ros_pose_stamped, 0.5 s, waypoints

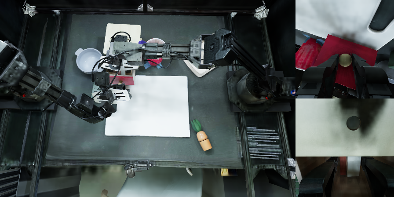R 79 99 47, 10 2 -99, -4 -100 -3, 32. L 11 100 57, 75 -24 -61, 3 94 -34, 19. Camera -240 -10 775, 26 -1 -97, 1 -100 1
right_pose: {position: {x: 0.0786, y: 0.0994, z: 0.0465}, orientation: {x: -0.998, y: 0.020, z: -0.051, w: 0.012}}
right_gripper: {position: 0.0320}
left_pose: {position: {x: 0.0112, y: 0.1003, z: 0.0567}, orientation: {x: -0.060, y: 0.895, z: -0.161, w: 0.411}}
left_gripper: {position: 0.0190}

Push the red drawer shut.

right_pose: {position: {x: 0.0791, y: 0.0998, z: 0.0483}, orientation: {x: -0.998, y: 0.021, z: -0.053, w: 0.021}}
right_gripper: {position: 0.0470}
left_pose: {position: {x: 0.0108, y: 0.1001, z: 0.0567}, orientation: {x: -0.058, y: 0.897, z: -0.160, w: 0.409}}
left_gripper: {position: 0.0000}
